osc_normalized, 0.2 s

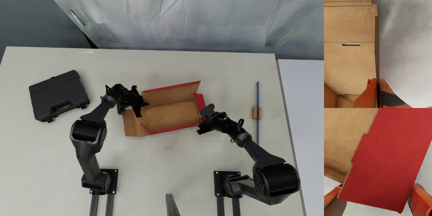R 287 -189 59, 32 26 -91, 59 -81 -3, 70. L 371 110 65, 11 -59 -80, 98 21 -2, 2. Camera 60 22 971, 31 0 -95, 2 -100 0

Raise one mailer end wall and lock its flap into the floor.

[-0.017, 0.033, 0.005, -0.049, 0.000, 0.043, -0.28, -0.003, 0.001, 0.000, 0.002, 0.002, -0.003, 1.00]
